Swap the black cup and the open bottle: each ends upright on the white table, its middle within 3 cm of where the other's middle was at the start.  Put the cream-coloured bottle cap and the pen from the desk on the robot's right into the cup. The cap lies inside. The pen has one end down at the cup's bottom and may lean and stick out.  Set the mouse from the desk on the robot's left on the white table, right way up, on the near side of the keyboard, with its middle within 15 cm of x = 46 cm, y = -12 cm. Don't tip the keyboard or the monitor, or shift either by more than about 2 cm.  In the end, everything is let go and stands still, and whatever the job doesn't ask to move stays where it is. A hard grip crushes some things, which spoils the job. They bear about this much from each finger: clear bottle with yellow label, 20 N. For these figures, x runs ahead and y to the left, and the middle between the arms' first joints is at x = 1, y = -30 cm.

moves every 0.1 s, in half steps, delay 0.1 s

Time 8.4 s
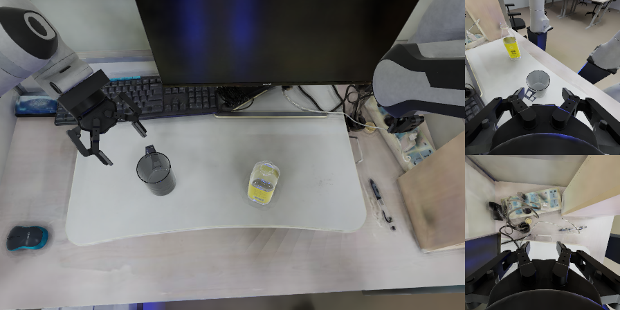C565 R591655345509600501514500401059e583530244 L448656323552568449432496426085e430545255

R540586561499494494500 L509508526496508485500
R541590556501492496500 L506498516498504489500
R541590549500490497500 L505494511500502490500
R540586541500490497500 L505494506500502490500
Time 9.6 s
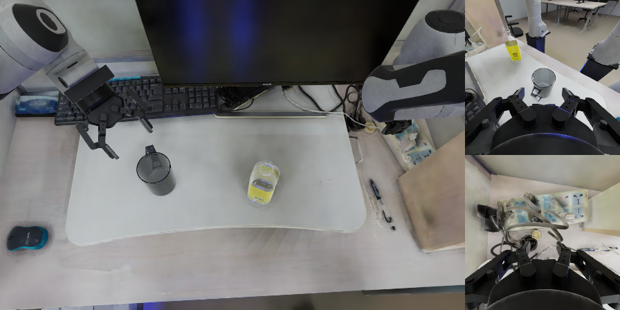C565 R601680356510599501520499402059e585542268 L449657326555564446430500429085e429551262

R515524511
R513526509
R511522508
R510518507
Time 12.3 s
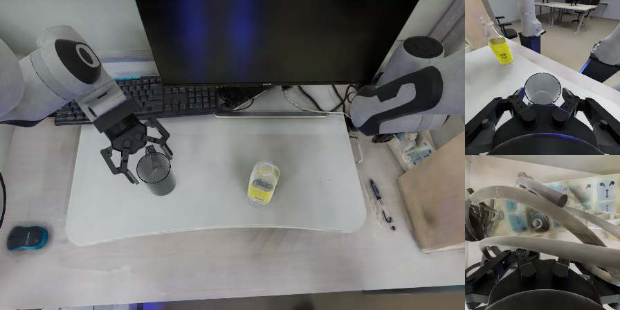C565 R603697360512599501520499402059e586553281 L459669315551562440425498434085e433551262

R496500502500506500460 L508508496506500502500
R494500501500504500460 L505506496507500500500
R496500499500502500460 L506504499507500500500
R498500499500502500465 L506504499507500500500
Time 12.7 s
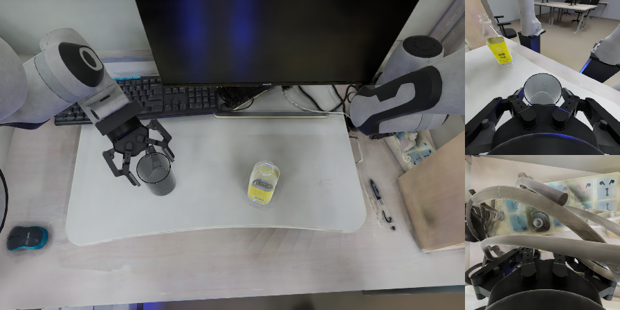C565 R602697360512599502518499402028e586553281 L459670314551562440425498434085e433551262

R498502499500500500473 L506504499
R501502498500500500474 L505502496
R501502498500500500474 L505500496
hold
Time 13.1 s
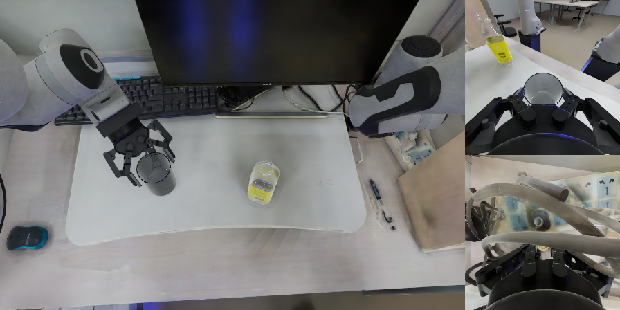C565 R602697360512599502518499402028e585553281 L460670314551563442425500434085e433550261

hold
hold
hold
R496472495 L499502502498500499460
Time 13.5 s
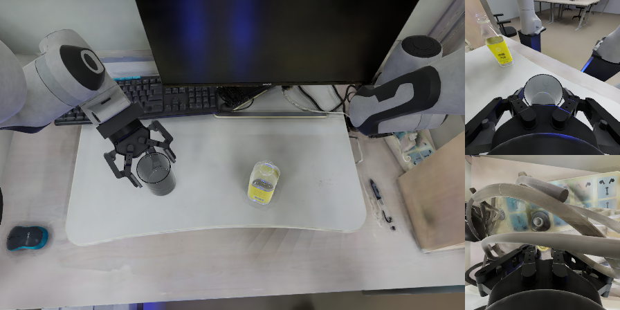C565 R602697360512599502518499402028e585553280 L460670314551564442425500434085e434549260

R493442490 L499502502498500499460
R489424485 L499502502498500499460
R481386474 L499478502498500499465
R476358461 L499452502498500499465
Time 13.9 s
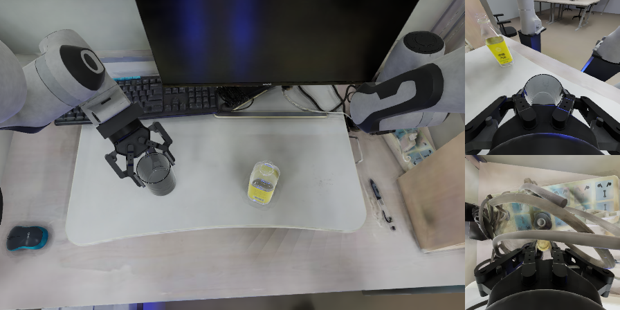C565 R601692362512599503518501402028e585549277 L460670314551564442425500434072e434549259

R467340449496504502490 L505424506501492508465
R460334442496508502490 L510398507504486515490
R450352439496508502490 L512404504506474526490
R441374438498506503490 L514422498507468535490
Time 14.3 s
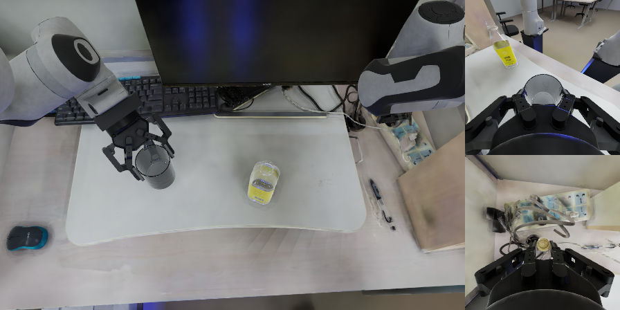C565 R598671359512599502515500401028e583540265 L462660317551568447428500430072e434544254

R431400438494504515490 L512446494511464540490
R426418439493502527490 L507462490511462543490
R419430442492502536490 L505468489510462544490
R416434445492498539490 L500468490510462544490
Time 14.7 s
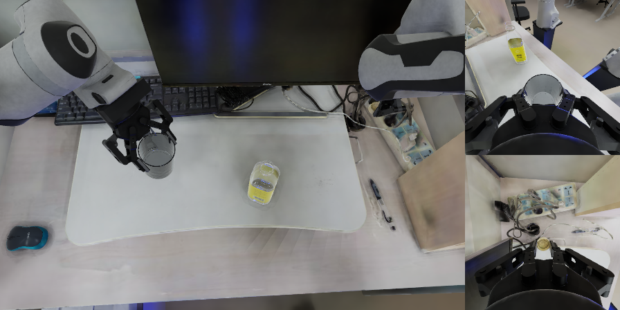C565 R587659354503600501511500401028e582534255 L465653318547579461443493418072e435536243

R414438448492496539490 L500466493512462545490
R413440450493494537490 L499466494512462545490
R411440449495494538490 L501464496513462547490
R410440450495494538490 L501464498515460545490
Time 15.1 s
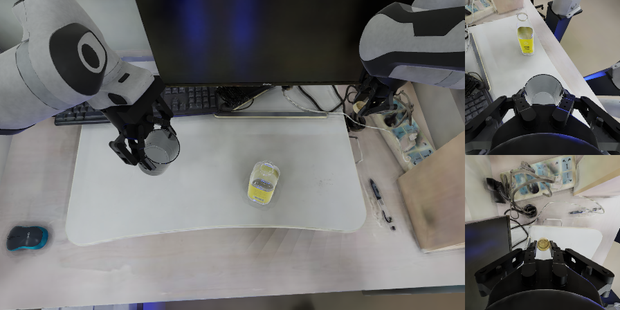C565 R575653351485599498511499401028e581531249 L466649319536590474461489409072e436531233

R411440449495494538490 L504464501515460545490
R410438450495494538490 L506466502515460545490
R410438450496494539490 L508466503516460543490
R410438450498494538490 L508466503516460543490
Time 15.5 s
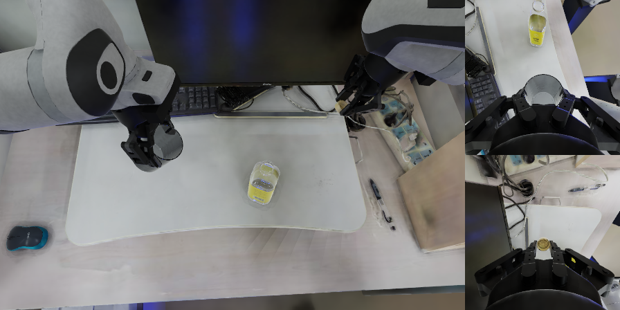C565 R562646347467594495511498401028e581530245 L468645319520597485481489402072e437529225

R410440450498494538490 L508466506516460543490
R407440451498494538490 L507466507516460543490
R405440451498494540490 L506468509515464538490
R405440451498494540490 L503472512514470532490
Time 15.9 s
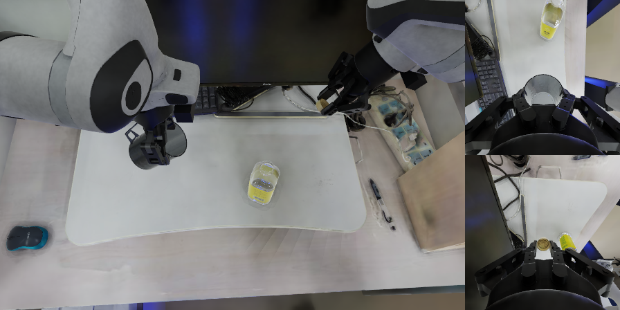C565 R549640343451587493510498401028e581529242 L470641319502600493500493400072e437528220

R407440451498494540490 L501474513513474527490
R407442451498494540490 L495480514510480520490
R405444451500494542490 L493482513507486515490
R405446451500494542490 L492484511505492511490
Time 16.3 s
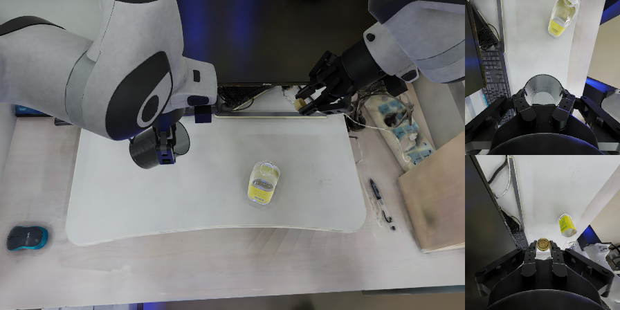C565 R536634339435575491511497401028e580528240 L471639319494600497510498400072e438527219

R403450450499496539490 L492486511503494510490
R402454452499496539490 L492486511503494510490
R402456452500496537490 L493486510504494508490
R402460452500494537490 L497488508501496506490
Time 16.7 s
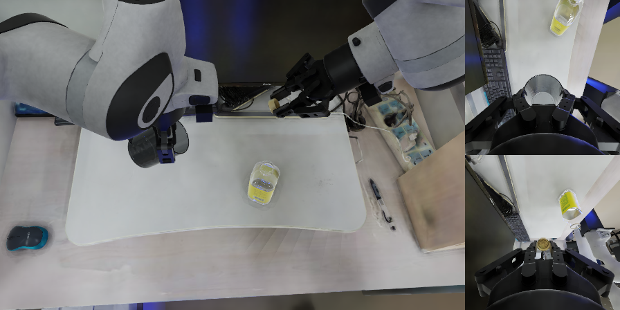C565 R522629335422562490511497401028e579528239 L471639320492600499512500401072e438527219

R402464452502494538490 L498492503
R403468453502496538490 L499496502
R404476456502496531490
R407482458502496524490
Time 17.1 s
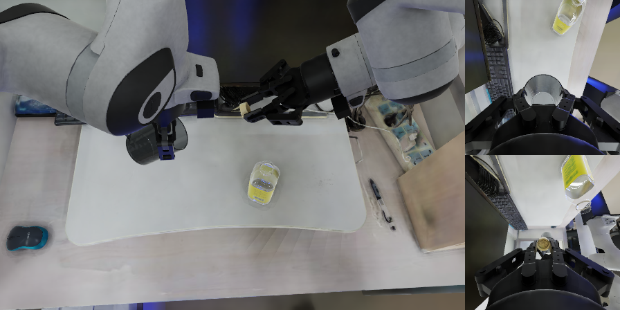C565 R508627330413549489511497401028e577528240 L471637321491600499513500401072e438527219

R412484461503496520490
R431484470504496515490
R443488476506498509490
R453492483508500506490
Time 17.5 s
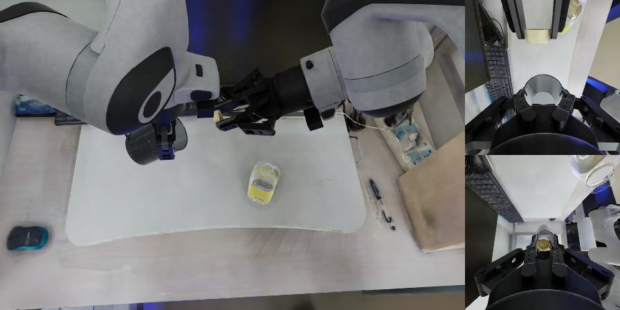C565 R496626326411543487513496401028e576529240 L470637320491600499513500401072e438527219

R457492484506500505490
R462492485506500505490
R466494485506498505490
R471494489508500503490
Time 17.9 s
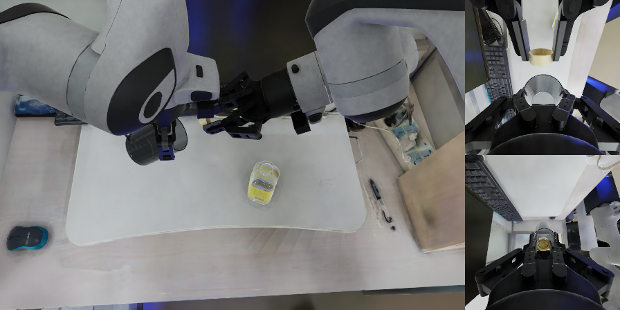C565 R491626324410542487513496401028e575529240 L470638320491600498513499401072e438527219

R473492490508500503490
R473492490508500503490
R473492490506498505490
R477492491506498505490
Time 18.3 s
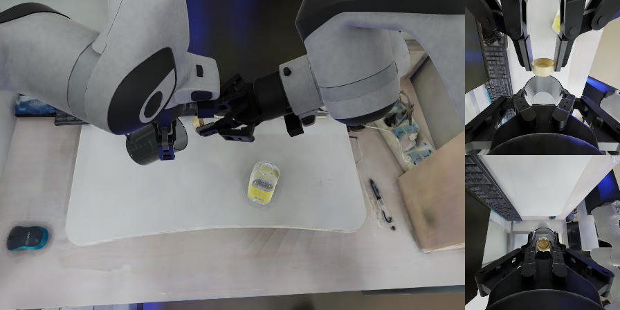C565 R489626323410542487513496401028e574529240 L470638321491600498513500401072e438527220

R483492493506500505490
R488490496508500503490
R490490497508500503490
R490488497508500503490
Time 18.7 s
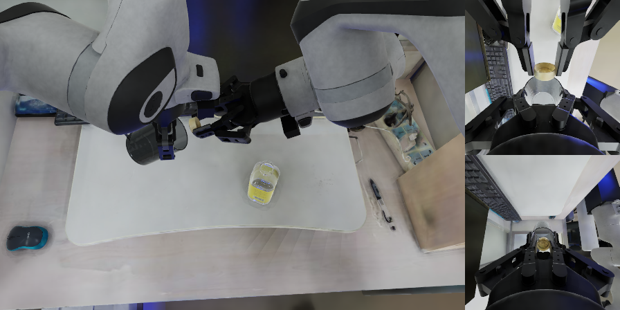C565 R488627323410542487513496401028e574529240 L471638321491600498513500401072e438527220

R489488495508498503490
R491490496505498504490
R495490496
R500492500
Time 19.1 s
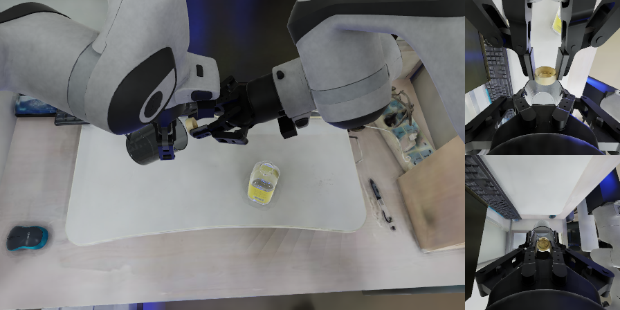C565 R486626323410541487513498401028e573529240 L471638321491600498513500401072e438527220

R504492501
R504494501
R503496500
R502498497
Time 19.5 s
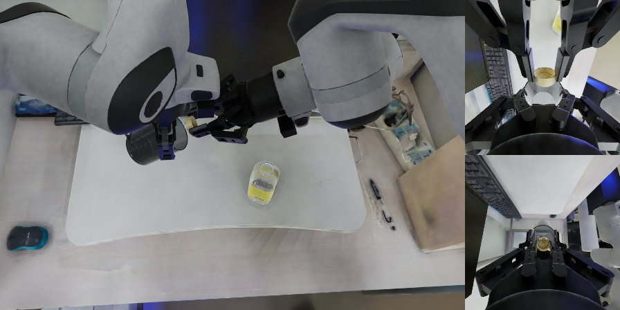C565 R486625323410541488513499401028e573529240 L471638321491600498513500401072e438527220

hold
R501500496
R501500496
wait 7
R487512498
R470524498
R460534498
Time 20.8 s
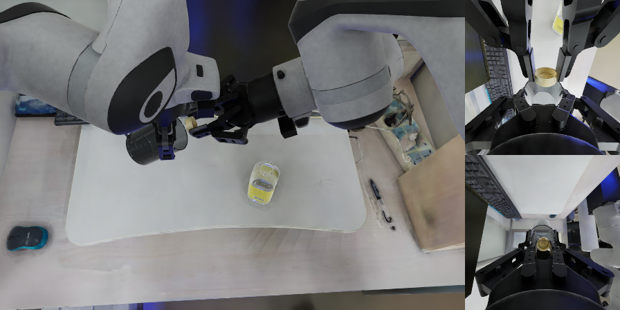C565 R485625322410541487513499401028e573529240 L471638321491600498513500401072e438527220

R453544501
R457546506
R460544511
R467536515
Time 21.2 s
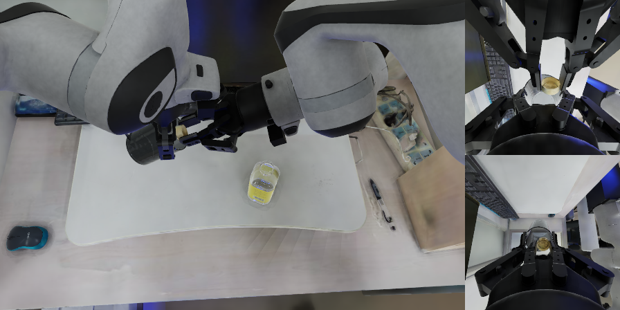C565 R481629319409540486514497401028e572529242 L471638321491600499512500401072e438527220

R469528519
R475522521504502498490
R479518522506502499490
R480516520507502497490
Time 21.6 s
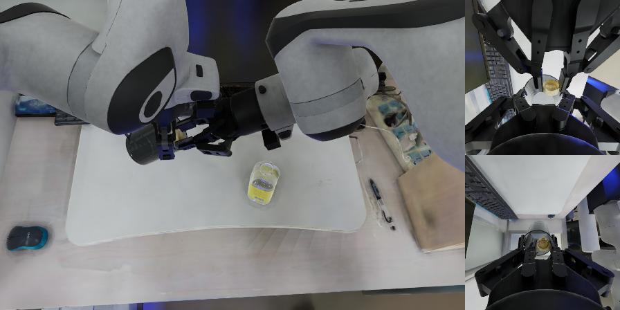C565 R479631319409540486514497401028e571530243 L470638321491600498512500401072e438528220

R480516520504502498490
R480516520504502498514
R480516520504502498508
R482516519504502498508 L502498497
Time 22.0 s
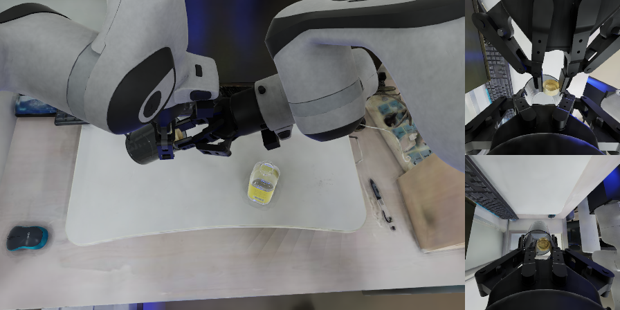C565 R479631320409540487513498401031e571530243 L470638321491600498513500401072e438528220

R485514514 L505496496
R490512510 L508494496
R493510510 L512492494
R493508510 L512490494
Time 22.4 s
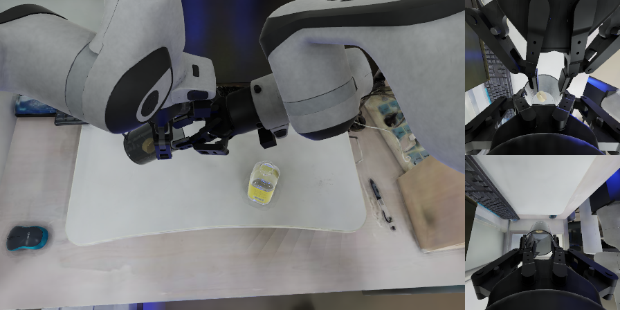C565 R478632321409541487513499401036e570530245 L469639321491600498513499401072e438528220

R494508508 L512490494
R493508510 L512490494
R494508508 L512490494
R493508510 L512490494
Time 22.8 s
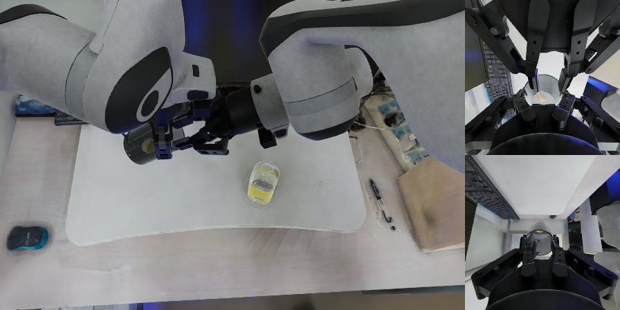C565 R478632321409541487513499401036e571530244 L469639321491600498513499401072e438528220

R503504510 L512490494
R511498513 L512490494
R539486511502502497510 L512490494
R565472509501502496510 L512492494
R585464505500502493507 L509492494
R604466486499506487500 L488492496503496492490
R613472463497510480500 L471490499504492484490
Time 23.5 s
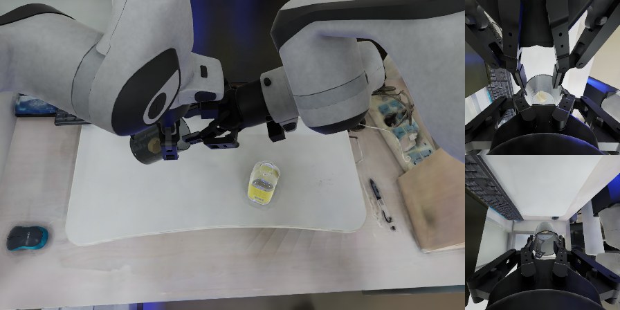C565 R485630325410543492510501400046e572529241 L473637321492600499511500401072e438527219

R613480446495512477500 L460490498505492479490
R616488438494514474500 L448488497509492467490
R617492436494516471500 L439484496512490459490
R617494436494516471500 L434482492514490453490
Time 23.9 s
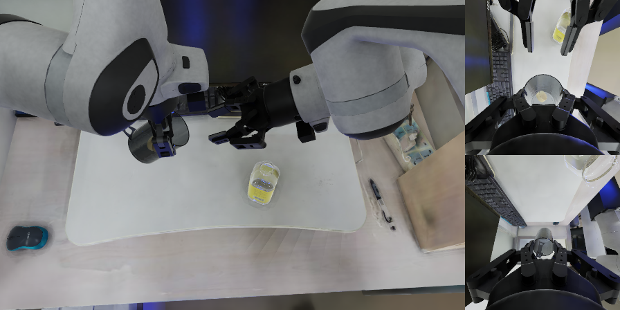C565 R498628322415552497503499400046e576527231 L470634321508600502516500401072e435526214

R619496438494518471500 L431480490514490453490
R619498438497518470500 L434480489515490452490
R619500438497518470500 L438480490517490453490
R619500438497518470500 L441480490517488453490
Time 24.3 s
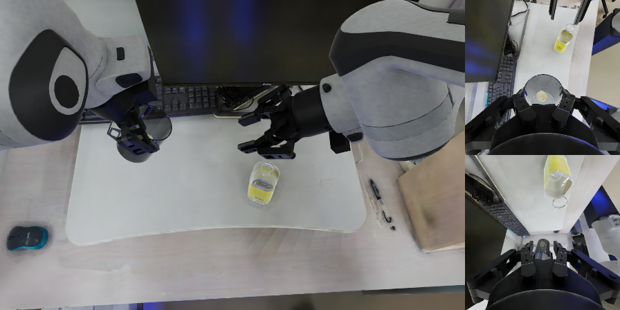C565 R512628317422563503495499400046e579526217 L463630321534594508522501403072e429526207

R618502439495520472500 L441480490515488454490
R615510440495522469500 L441480490515488454490
R614520441496522468500 L443480491517490453490
R602542443495520472500 L445480488515490452490
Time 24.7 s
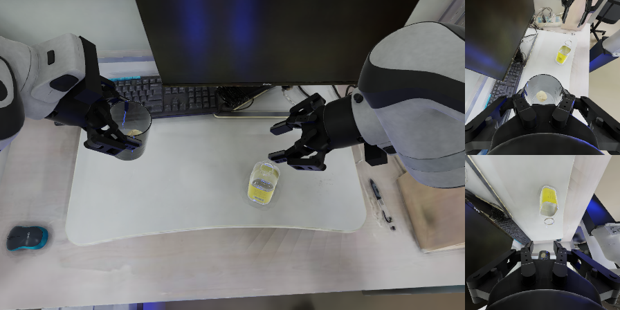C565 R524629313431572508487499401046e580527206 L456626321553583517529502404072e425526202

R590560447496516478500 L449478485513490451490
R570582454496510485500 L461484486510494463490
R554596460495506489500 L471490489508496476490
R541600468497502493500 L481496492506498485490
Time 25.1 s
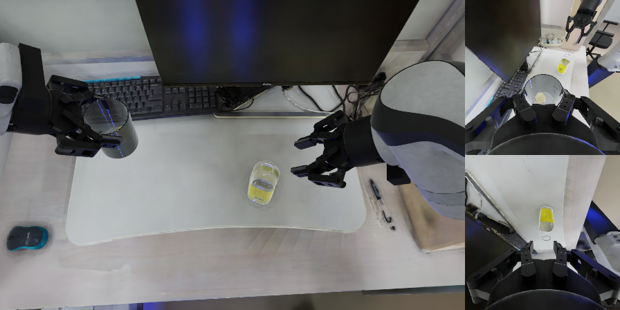C565 R536638308439578513480500402046e580528200 L449622320570567526535500406072e421526200

R526574477 L489500492504500491490
R517568483 L491504491502500494490
R512560487 L491506491
R509558487 L491506491
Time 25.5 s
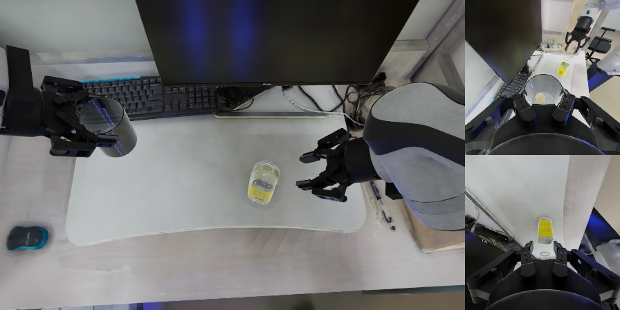C565 R539648307440579513479501402046e580527207 L449622320572564527535500406072e420526199

R509554487 L489506492
R509548487 L490506493
R508540489 L494504495
R507532490 L498502496
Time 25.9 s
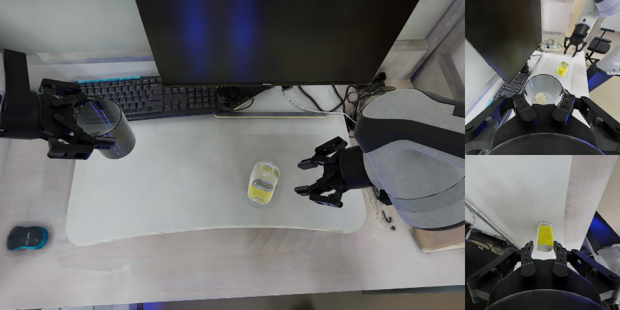C565 R539655306440579513479500402046e579526213 L448622319572564527535500406072e420526199

R506522492
R505520494
R505518496
R505520496
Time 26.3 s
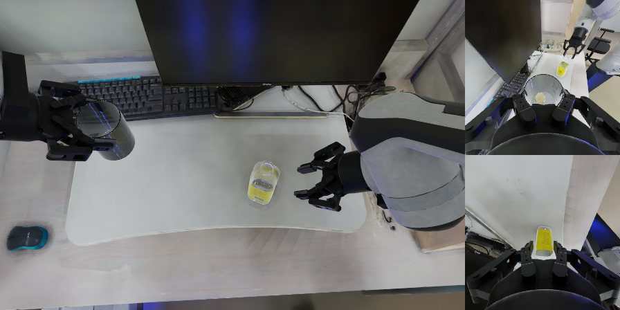C565 R539658306441579513479500402046e579526217 L448622319573563527535500406072e420526199

R505516496
R505510496
R505506496
R504502495
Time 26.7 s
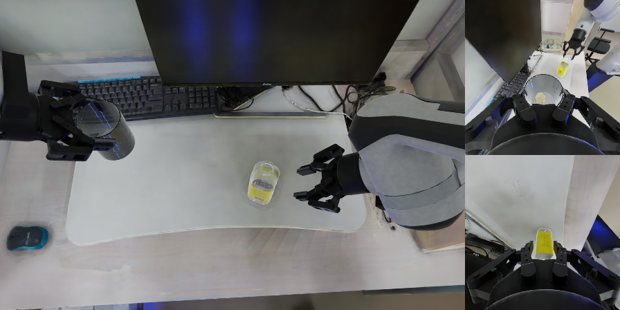C565 R540660306441579512479500402046e579526219 L448622319573563527535500406072e420526199

R504502495
R504500495
R504500495
R504502495
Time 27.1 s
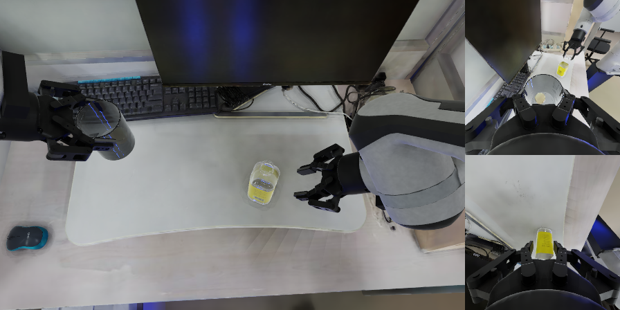C565 R540660306440579513479500402046e579526220 L448622319573563527535500406072e420526199

R502502494
R500502493
R500500493
R499500494
